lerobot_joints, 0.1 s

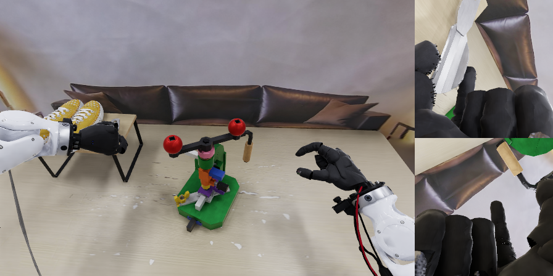R joints -102 -50 91 -94 -12 -27 -3, 464 -254 232, 23 96 -17, -97 24 0, 43, tips -51 -117 198, -29 -168 200, -42 -128 96, -29 -131 86, -8 -124 83. L joints 19 -28 0 -76 111 -8 44, 581 285 206, 63 17 -76, 26 -97 0, 35, tips -19 128 202, -12 169 187, -28 134 93, -16 135 89, 2 128 78. Camera 83 -17 686, 72 1 -69, 1 -100 -1
{"right_j1.pos": -102.2, "right_j2.pos": -50.4, "right_j3.pos": 91.3, "right_j4.pos": -94.5, "right_j5.pos": -12.1, "right_j6.pos": -26.9, "right_j7.pos": -2.8, "right_grip.pos": 46, "right_thumb_x.pos": -50.9, "right_thumb_y.pos": -117.2, "right_thumb_z.pos": 198.5, "right_index_x.pos": -29.5, "right_index_y.pos": -167.8, "right_index_z.pos": 200.2, "right_middle_x.pos": -42.2, "right_middle_y.pos": -128.0, "right_middle_z.pos": 96.2, "right_ring_x.pos": -28.7, "right_ring_y.pos": -131.2, "right_ring_z.pos": 86.3, "right_little_x.pos": -8.1, "right_little_y.pos": -123.9, "right_little_z.pos": 83.5, "left_j1.pos": 18.8, "left_j2.pos": -28.3, "left_j3.pos": 0.2, "left_j4.pos": -76.0, "left_j5.pos": 111.1, "left_j6.pos": -7.6, "left_j7.pos": 43.8, "left_grip.pos": 36, "left_thumb_x.pos": -19.4, "left_thumb_y.pos": 128.4, "left_thumb_z.pos": 202.1, "left_index_x.pos": -12.4, "left_index_y.pos": 169.3, "left_index_z.pos": 187.4, "left_middle_x.pos": -28.2, "left_middle_y.pos": 133.7, "left_middle_z.pos": 93.0, "left_ring_x.pos": -15.9, "left_ring_y.pos": 135.1, "left_ring_z.pos": 89.2, "left_little_x.pos": 2.2, "left_little_y.pos": 127.8, "left_little_z.pos": 77.7}

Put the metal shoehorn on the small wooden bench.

{"right_j1.pos": -102.2, "right_j2.pos": -50.4, "right_j3.pos": 91.3, "right_j4.pos": -94.5, "right_j5.pos": -12.1, "right_j6.pos": -26.9, "right_j7.pos": -2.8, "right_grip.pos": 48, "right_thumb_x.pos": -50.5, "right_thumb_y.pos": -117.5, "right_thumb_z.pos": 198.4, "right_index_x.pos": -29.2, "right_index_y.pos": -167.4, "right_index_z.pos": 200.1, "right_middle_x.pos": -42.2, "right_middle_y.pos": -128.0, "right_middle_z.pos": 96.1, "right_ring_x.pos": -28.8, "right_ring_y.pos": -131.3, "right_ring_z.pos": 86.2, "right_little_x.pos": -8.1, "right_little_y.pos": -123.9, "right_little_z.pos": 83.5, "left_j1.pos": 18.4, "left_j2.pos": -29.9, "left_j3.pos": -0.1, "left_j4.pos": -73.0, "left_j5.pos": 110.7, "left_j6.pos": -7.9, "left_j7.pos": 43.5, "left_grip.pos": 0, "left_thumb_x.pos": -19.5, "left_thumb_y.pos": 128.8, "left_thumb_z.pos": 202.0, "left_index_x.pos": -12.4, "left_index_y.pos": 169.3, "left_index_z.pos": 187.5, "left_middle_x.pos": -28.4, "left_middle_y.pos": 133.9, "left_middle_z.pos": 92.9, "left_ring_x.pos": -16.0, "left_ring_y.pos": 135.2, "left_ring_z.pos": 89.2, "left_little_x.pos": 2.2, "left_little_y.pos": 127.8, "left_little_z.pos": 77.8}
